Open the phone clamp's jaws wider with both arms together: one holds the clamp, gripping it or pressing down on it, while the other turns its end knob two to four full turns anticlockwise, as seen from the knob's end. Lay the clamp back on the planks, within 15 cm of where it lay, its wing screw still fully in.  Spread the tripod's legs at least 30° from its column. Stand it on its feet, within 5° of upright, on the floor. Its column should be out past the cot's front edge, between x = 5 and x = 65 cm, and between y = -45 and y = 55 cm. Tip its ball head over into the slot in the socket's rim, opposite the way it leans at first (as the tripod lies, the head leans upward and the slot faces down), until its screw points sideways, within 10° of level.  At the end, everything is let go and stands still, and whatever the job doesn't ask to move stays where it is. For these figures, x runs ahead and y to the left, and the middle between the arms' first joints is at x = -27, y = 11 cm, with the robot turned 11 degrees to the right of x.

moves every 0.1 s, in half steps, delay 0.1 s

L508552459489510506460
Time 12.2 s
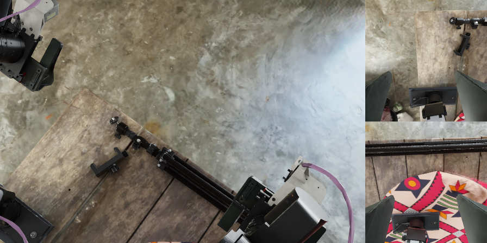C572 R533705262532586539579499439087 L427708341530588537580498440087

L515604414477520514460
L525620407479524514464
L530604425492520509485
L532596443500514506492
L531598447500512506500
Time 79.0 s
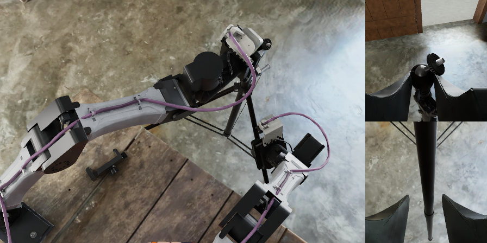C572 R557828330463565566589505545045 L544732365575502566566501425029

R537390482509496490500 L499594501496498507490
R522394488508492491500 L501594501496498507490
R509408490507492493500 L503596503496498507490
R506420487504494496500 L504608504495498509490
R501438484500494497500 L504616504492498512490
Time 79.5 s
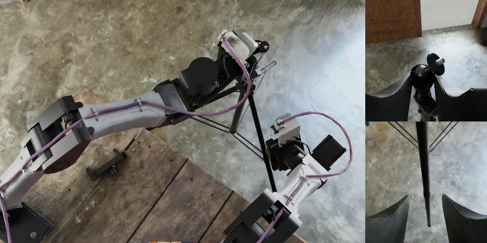C572 R562809327464564568589501545045 L544732365575496566566500425029

R499450483499494499500 L503620503492498515490
R498466487 L501614501492498515490
R500474492501496499500 L501606501494498513490
R500480492 L503594503495498512490
R501482493 L503586503493498510490
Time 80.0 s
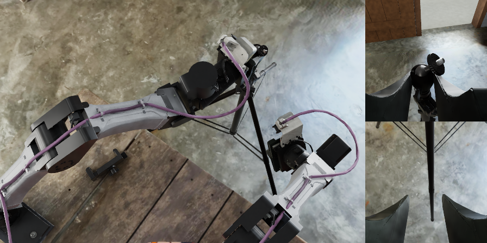C572 R561805325462564567588503547045 L544737365575497566566500425029

R503484494 L503584503493498510490
R503484497 L501586501495498512490
R503482497 L501586501494498513490
R503482497 L501588501494498513490
R504484498 L501588501494498513490
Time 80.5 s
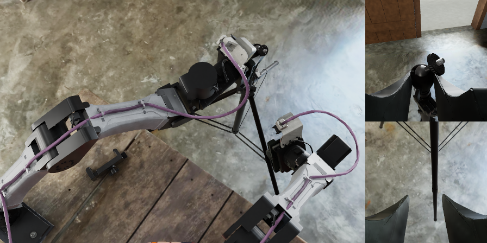C572 R561804324462564566588503547045 L544737365575496566566500425029

R504490498 L501582501494498513490
L500562500495500509490
R497504497 L500528500
R497504497 L500520500
R497504500 L499518501
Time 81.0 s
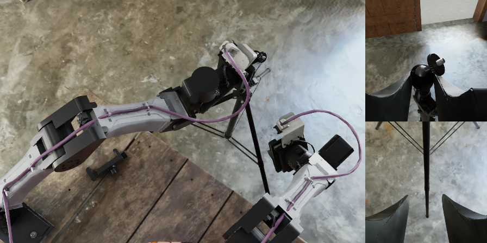C572 R562802324462564567588502548045 L544745365575500566566501425029

L499518501
L499518501
L499518501
L500518500
L497516500
L497516500
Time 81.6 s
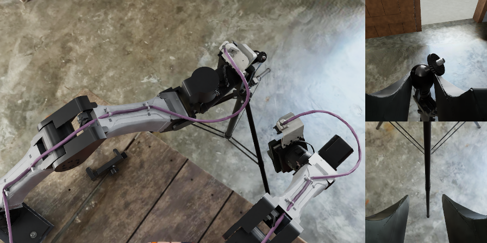C572 R562802324462564567588502548045 L544745365575500566566500425029

L499516499
L499516499
L499516499
L500514500
L500514500
L500514500
L500514500
L500514500
L500514500
L500512500
L500512500
L500512500
L500512500
L500512500
L499512499
L500510500
L500510500
L500510500
L500510500
L500510500
L500510500
L500510500
L500510500497500503538
L500510500497500503538
L500500500501500501532
L501444501511500491500
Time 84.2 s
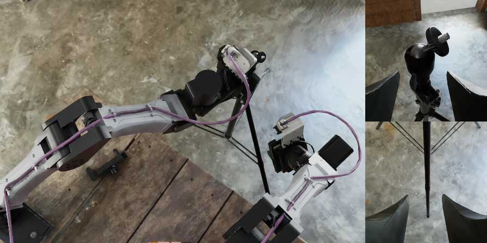C572 R562802324462564567588502548045 L543758365574510566566501425066

L503410503513500485500
L503416503512500487500
L503422503509500490500
L510412492518502495500
L519414482524504500500
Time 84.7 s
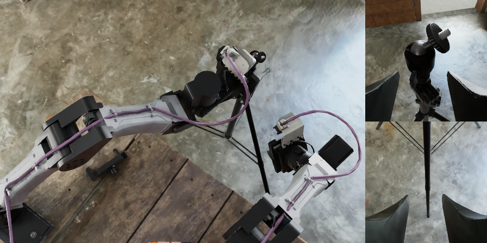C572 R562802324462564567588502548045 L544751365575505566566501425066

L523428478533504514500
L523446475540502525500
L516456479549500536500
L509458487555496541500
L507456490558496546500
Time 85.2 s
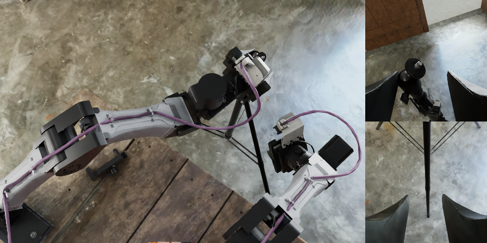C572 R562802324462564567588502548045 L547742361577500564561528426066

L505458491561496549500
L500464497556496545500
L496466504552494541500
L493482507539494535500
L493492507530494530500
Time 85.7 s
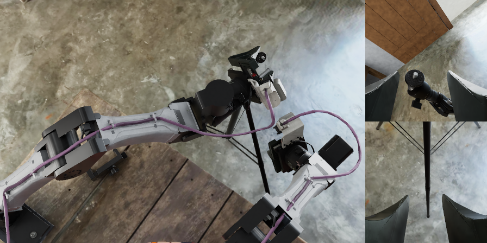C572 R562802324462564567588502548045 L547738360577501564548565441066

L497496503519496517500
L501496501512496508500
L503496500506498503500
L504496498
L504496498
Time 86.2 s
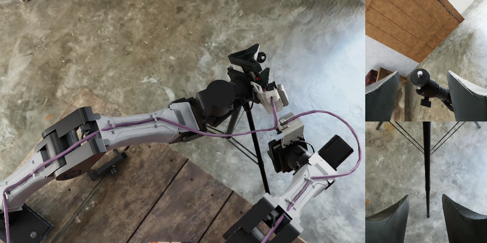C572 R562802324462564567588502548045 L547738361576502565543573447066

L504496498
L504498498
hold
L501506501
L501508501
